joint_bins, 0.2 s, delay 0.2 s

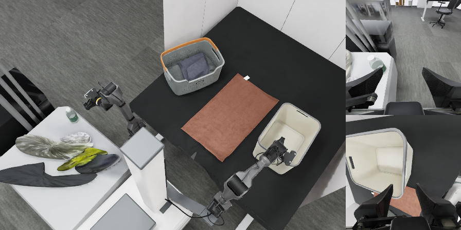R joints -9 89 -84 2 71 75, 358 -352 266, 35 2 -94, -93 -11 -35, 56. L joints 94 120 -38 1 -43 -3, -18 749 38, -4 84 -55, 100 4 0, 100. Camera -403 -318 1751, 34 30 -89, 67 -74 1

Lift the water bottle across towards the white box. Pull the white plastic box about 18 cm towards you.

129 128 128 127 128 129 142 145 156 121 128 107 129 255
